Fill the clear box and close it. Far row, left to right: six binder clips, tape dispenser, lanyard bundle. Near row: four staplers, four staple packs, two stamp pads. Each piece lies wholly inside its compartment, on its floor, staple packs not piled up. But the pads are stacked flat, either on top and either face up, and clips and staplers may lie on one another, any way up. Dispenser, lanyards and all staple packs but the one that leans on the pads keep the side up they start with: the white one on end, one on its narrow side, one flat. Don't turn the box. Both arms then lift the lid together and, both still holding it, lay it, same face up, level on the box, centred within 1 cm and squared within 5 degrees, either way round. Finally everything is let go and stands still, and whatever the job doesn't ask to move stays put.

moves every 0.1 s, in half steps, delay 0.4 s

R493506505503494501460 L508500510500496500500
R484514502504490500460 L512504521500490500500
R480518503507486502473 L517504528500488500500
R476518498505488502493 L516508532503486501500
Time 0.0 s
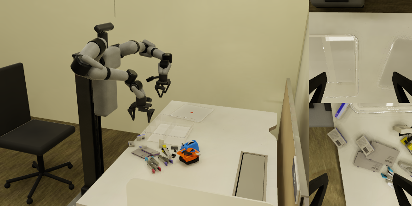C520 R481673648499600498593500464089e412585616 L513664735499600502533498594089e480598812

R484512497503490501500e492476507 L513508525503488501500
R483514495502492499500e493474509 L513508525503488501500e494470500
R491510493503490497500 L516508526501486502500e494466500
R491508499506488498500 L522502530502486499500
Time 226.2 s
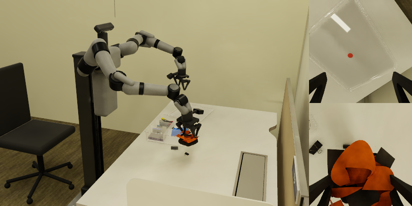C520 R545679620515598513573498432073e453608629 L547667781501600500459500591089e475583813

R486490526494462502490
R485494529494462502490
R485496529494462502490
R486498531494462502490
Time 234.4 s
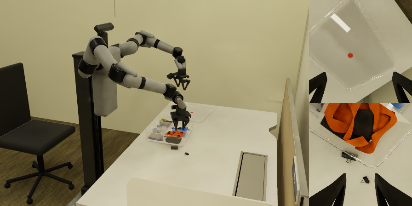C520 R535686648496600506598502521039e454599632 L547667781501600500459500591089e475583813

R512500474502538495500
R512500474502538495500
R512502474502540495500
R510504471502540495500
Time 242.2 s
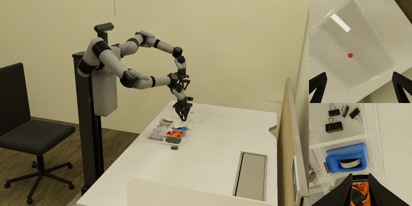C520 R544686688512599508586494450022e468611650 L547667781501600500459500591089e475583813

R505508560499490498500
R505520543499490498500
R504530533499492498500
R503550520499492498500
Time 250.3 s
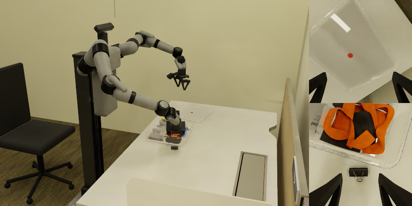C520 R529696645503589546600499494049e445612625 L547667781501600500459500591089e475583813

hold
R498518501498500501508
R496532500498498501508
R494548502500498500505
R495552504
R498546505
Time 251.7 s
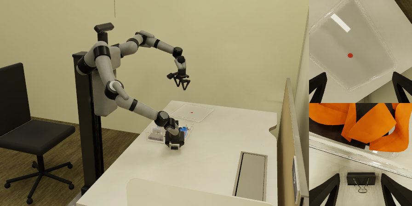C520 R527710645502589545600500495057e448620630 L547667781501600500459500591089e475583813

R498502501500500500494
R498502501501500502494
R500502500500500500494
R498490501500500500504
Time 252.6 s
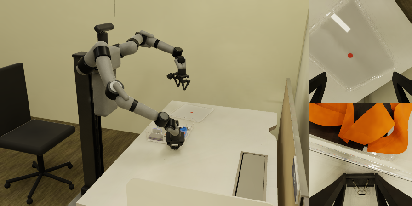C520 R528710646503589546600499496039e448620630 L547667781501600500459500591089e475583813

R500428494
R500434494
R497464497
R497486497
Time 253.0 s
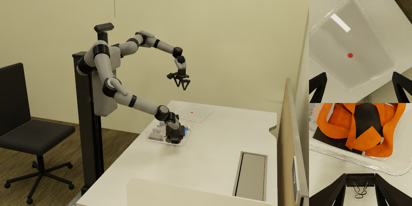C520 R528700646503589546600499496039e446615627 L547667781501600500459500591089e475583813

R496498500
R496500501
R494500502
R496500501
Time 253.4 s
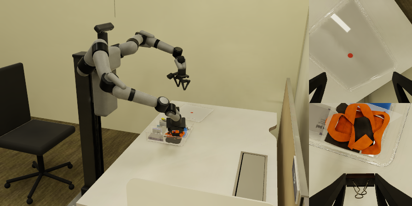C520 R529690645504589545600498496039e443609624 L547667781501600500459500591089e475583813

hold
hold
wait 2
R506486521498504501500
R511472541496506500500
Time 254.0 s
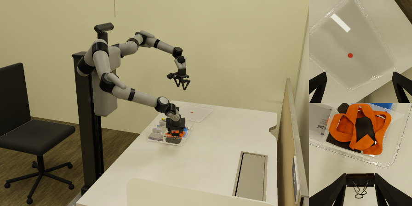C520 R528690645503589546600499495039e443608624 L547667781501600500459500591089e475583813

R521462558493506494500
R528458560493506492500
R525470563492506495500
R525480568492508495500
R525488578493506494500
R525492578495506493500
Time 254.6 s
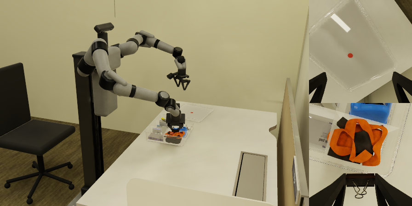C520 R529686653504590543600500491039e444606624 L547667781501600500459500591089e475583813

R526494576495506493500
R526494576493506494500
R525494578493506494500
R525494580495506493500
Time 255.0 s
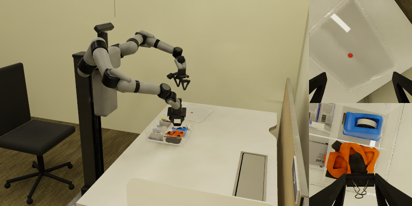C520 R533683665508593537599497484039e447604626 L547667781501600500459500591089e475583813

R525494578495506493500
R524496576495506493500
R524496576493506494500
R525498578493506494500
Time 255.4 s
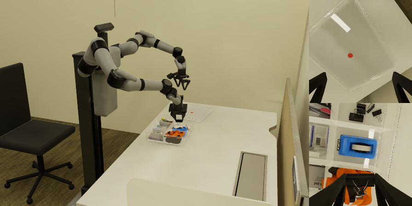C520 R537683679512594532598495479039e453606631 L547667781501600500459500591089e475583813

R524500576493506492500
R524500572493506492500
R524500572495506493500
R525500568495506491500
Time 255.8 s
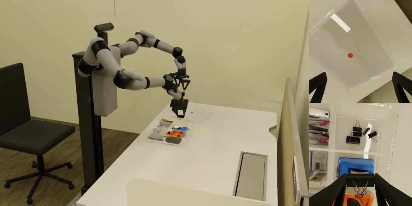C520 R541682695516595528596491473039e461609640 L547667781501600500459500591089e475583813

R517500545495504493500
R512508534496504495500
R515514529496504495500
R513514517496504495500
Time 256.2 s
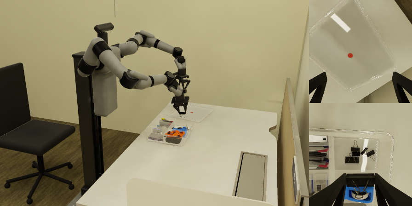C520 R545683709520595523594487468039e467612650 L547667781501600500459500591089e475583813

R507516514
R510518509498502494500
R507524506
R506518504
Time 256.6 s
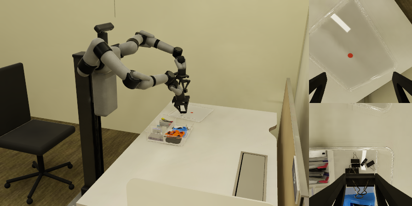C520 R546685714522595521593486466039e470615656 L547667781501600500459500591089e475583813

R508512504
R510508503
R507508502
R507510502
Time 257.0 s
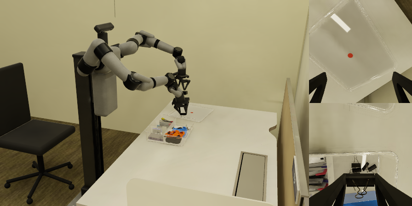C520 R546689715523595520592486465039e470617658 L547667781501600500459500591089e475583813

R507510502
R507510502
R507506502
R507502502
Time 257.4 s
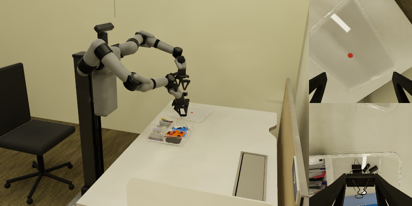C520 R546691715523595520592485465039e470618659 L547667781501600500459500591089e475583813

R507498502
R507498502
R507498502
R505498502
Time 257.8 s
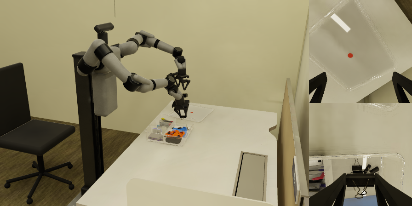C520 R546693715522595520592486465039e470619659 L547667781501600500459500591089e475583813

hold
hold
hold
hold
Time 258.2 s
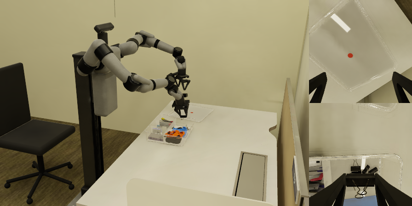C520 R547692715524595520592484465039e470620660 L547667781501600500459500591089e475583813

hold
R500516500497502499500
R500534500
R496552501
R498556501
R498550501
R498542505
R498528505
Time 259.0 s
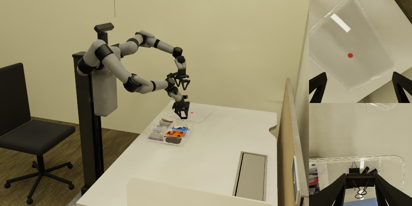C520 R547698715525595518592482465039e470622662 L547667781501600500459500591089e475583813

R500520504
R501508502500500500514
R501502502500500500505
hold
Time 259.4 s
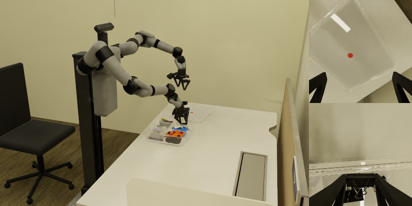C520 R547706715525595518592483465039e469625664 L547667781501600500459500591089e475583813

hold
hold
hold
hold
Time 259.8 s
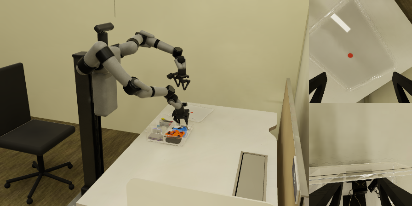C520 R547708716525595518592483465044e469626665 L547667781501600500459500591089e475583813

R502480499
R502462499
R500440500
R496432500
R493436494499494503500
R493442494497488503500
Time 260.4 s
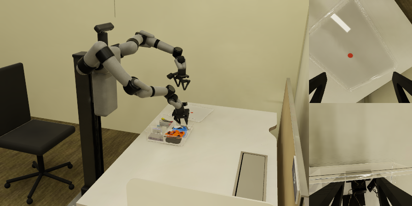C520 R548706716526595518592482465043e469625665 L547667781501600500459500591089e475583813

R486450490491476503500
R481454488487468505500
R475460484486464503500
R471462479488464502500
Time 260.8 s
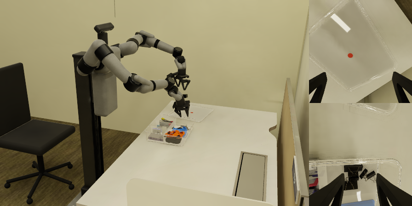C520 R548691716526595518593481470043e470618660 L547667781501600500459500591089e475583813

R462472473486464503500
R462476467486466503500
R460478468486464503500
R460478468486464503500
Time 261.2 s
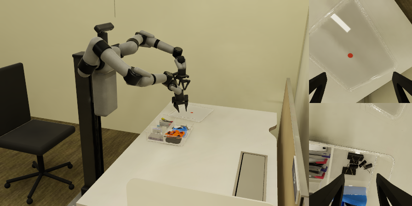C520 R544684715521597516598481491043e470609656 L547667781501600500459500591089e475583813

R459478468489464504500
R459478468489464504500
R460480468489464504500
R459480468489464506500
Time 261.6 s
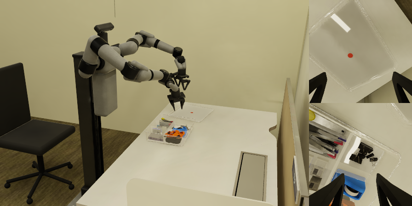C520 R535679710515598512596482522043e467598649 L547667781501600500459500591089e475583813

R459478468489464506500
R459478468489464506500
R459478470489464506500
R459480470489466506500
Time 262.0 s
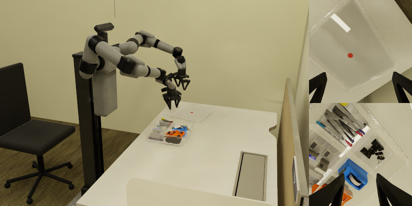C520 R527675706510599509587486547043e463590643 L547667781501600500459500591089e475583813

R473488478492480503500
R478490480495482504500
R474490482495480504500
R473488480493480505500
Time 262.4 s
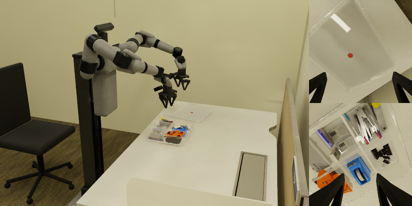C520 R520672702506600506574491567043e459584640 L547667781501600500459500591089e475583813

R481490484495486504500
R485492488497488503500
R485494488497490503500
R485494488497490503500
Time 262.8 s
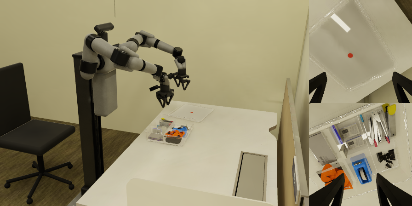C520 R515669699503600503562495578043e456580638 L547667781501600500459500591089e475583813

R486496490497492503500
R488496490496492501500
R486496490494492502500
R486494490497492503500
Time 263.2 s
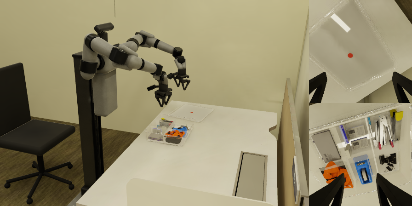C520 R513668698502600503557496582043e455579638 L547667781501600500459500591089e475583813

R491496493497494503500
R495498493
R499498496
R499498496
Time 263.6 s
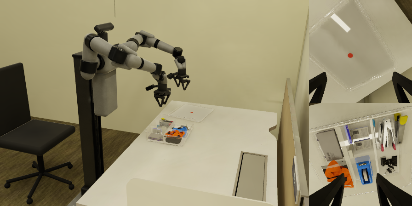C520 R512667697501600502552498585043e454578637 L547667781501600500459500591089e475583813

R499498496
hold
hold
hold
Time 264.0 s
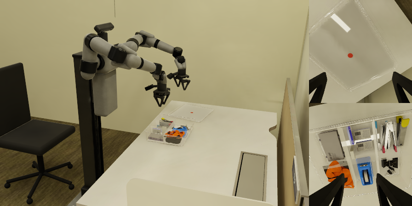C520 R511667696500600501551499586043e454577637 L547667781501600500459500591089e475583813

R492502507504500499488 L505506509501496497460
R485506516508498497488 L509510520502492495460
R480508522511498496494 L512514526502490495460
R482510521509500495500 L509516531502490495460
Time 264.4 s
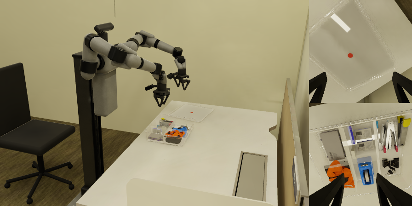C520 R511667696500600501551500586043e454577637 L547667781501600500459500591089e475583813

R488508515507502495500 L509512524500492496467
R485506518508500497500 L507512525501492497483
R484506519509500497500 L510512526500492496500
R480510520511500496500 L511516530502490495506
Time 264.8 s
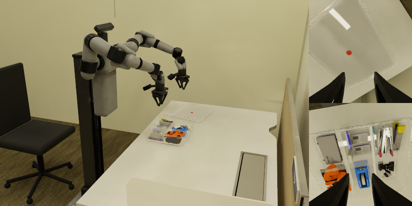C520 R508668699502600505549495587031e453577636 L550668784504600500455502589024e475583813

R480510522511500496500 L511516530502490495500
R484510519509500497500 L510516528502490495500
R482508521509500497500 L509514531502490495500
R482508521509500497500 L509514531500490496500
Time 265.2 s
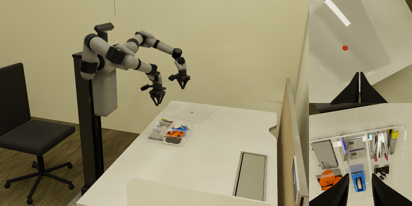C520 R504669703505599510547489587031e451578635 L551670788507600501450503587002e474583813

R480508522509500497500 L512514532500490496500
R480508522511500496500 L512516532502490495500
R480508522511500496500 L510516528502492495500
R482508521509500497500 L510516526500492496500
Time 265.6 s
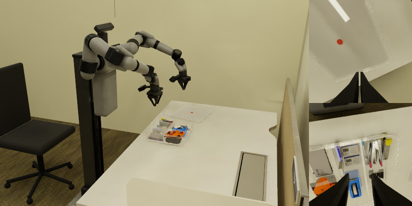C520 R502670706507599515546484587031e450579634 L553673792510599502446504584002e474583814

R482508521509500495500 L510516528500490494500
R481508524511498494500 L511514530502490493500
R480508522511498496500 L508516529500490496500
R484506521509500497500 L510516528500490496500
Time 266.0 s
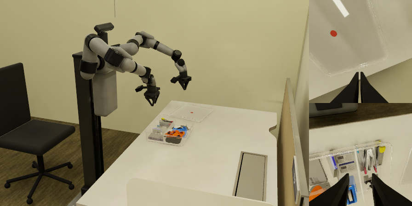C520 R498671710509597521545477586031e450580633 L556675798513599503441505581002e475584814

R482506521509500497500 L512514527500492494500
R481508524509500497500 L511516524500492494500
R479508525511500496500 L512514527500490494500
R481506524511500496500 L512514527500490494500
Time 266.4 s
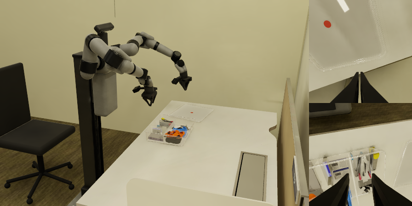C520 R494672715512596527542470586031e449582632 L558677804517598505436507576002e475585814

R481506524511500496500 L512514526500492494500
R484508521509500495500 L512516526500492494500
R480508522509500497500 L513514525500492494500
R480508527511498496500 L514512527500490494500
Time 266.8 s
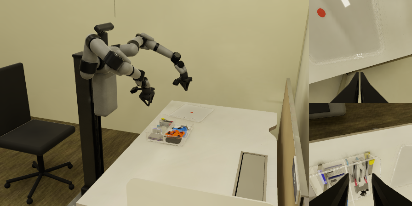C520 R490674719515593533540464584031e449584632 L560680809520598506432510573002e475587814

R482508526511498496500 L516512526500490494500
R481508524509500497500 L513512525500492494500
R484508527511500494500 L513514525499492492500
R485512529511498496500 L514514527499492492500
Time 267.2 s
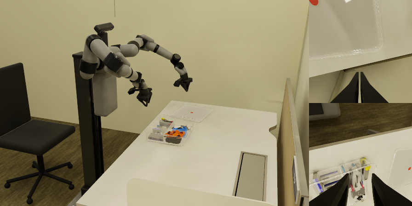C520 R488675722517591537539459583031e449586631 L562682813523597507429512570002e475590814

R486516526511498496500 L514512527500490494500
R488516526511498494500 L513512525500490494500
R490518519509500497500 L513512523500492494500
R494520519509500497500 L510516522500492494500
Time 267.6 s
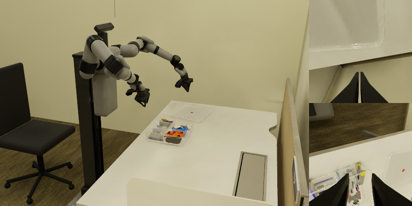C520 R485677726520589542537453580031e449589632 L564685818526596508426515565002e476592814

R499524520509500495500 L509520520500492494500
R499528520511500494500 L511520517497492492500
R497526520511500496500 L511522517497492492500
R497522516509500497500 L508516516500494494500
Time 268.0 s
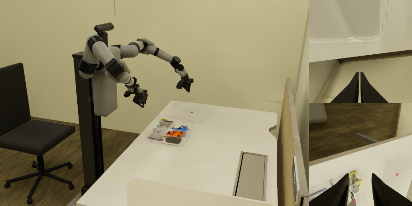C520 R482680730521585548534447578031e451594632 L566687823529595509423518561002e476596814

R499520515509500495500 L506518511500494496500
R500524517509500495500 L505522509499494496500
R500528517509500495500 L505526507498494494500
R500526517511498496500 L502528506498494494500
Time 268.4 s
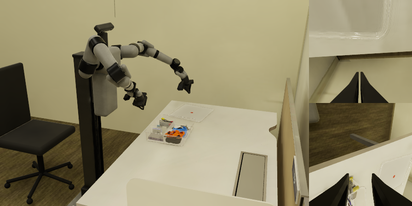C520 R482685733524581553532442575031e452600633 L568691826533594509421522557002e476600814

R499520515509498497500 L502522506500496496500
R501520515509500497500 L502516506
R499518520509500495500 L503510503
R500520517507500495500 L503510503
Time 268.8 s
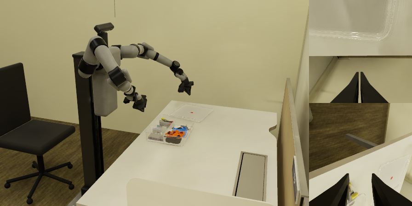C520 R482689736527578557529437572031e453605635 L569695827535593510420525554002e476604814

R499518515508498497500 L503510503
R503514514508500497500 L503510503
R502514512508500497500 L503508501
R501510515508500497500 L501508502
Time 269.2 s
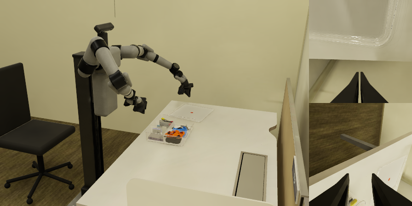C520 R483694738528574561526433569031e453610636 L569698827536593511419525553002e476607813

R502508510 L501506502
R500506511 L501504502
R502504510504500499500
R503506509
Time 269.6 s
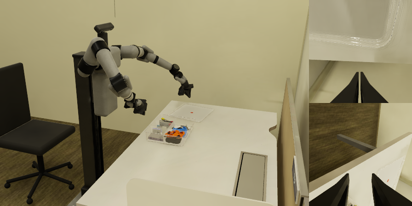C520 R484697740530571564525430567031e454614638 L569700827536593511419526553002e476609813

R503506509
R502506512
R502504512
R503506509
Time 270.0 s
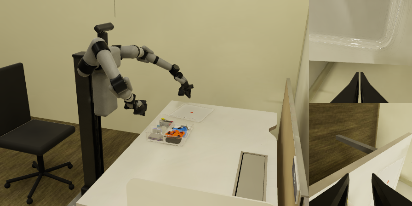C520 R483698741530571564525429566031e454616638 L569701828536593511419526553002e476610813

R503506509503500497500
R504504511
R504504511
R503506509
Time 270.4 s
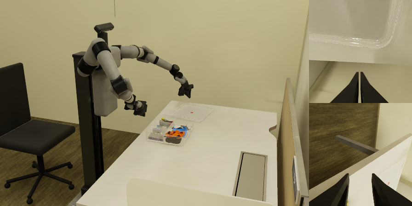C520 R483700742530571564525429566031e454617640 L569700828536592511419526553002e476610813

R503506509
R503502509
R503498508
R504496505
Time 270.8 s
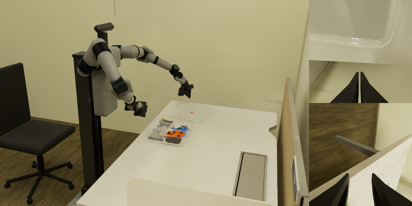C520 R484702743530570565524429566031e455619641 L569700828537592511419526553002e476610813

R506496504
R506498504
R503498503
hold
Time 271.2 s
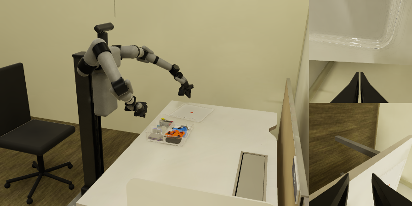C520 R484702744530570565524429566031e455620641 L569701828537592511419526553002e476610813

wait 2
L498512501
L498524501
L497528499
L498530494
L501528497
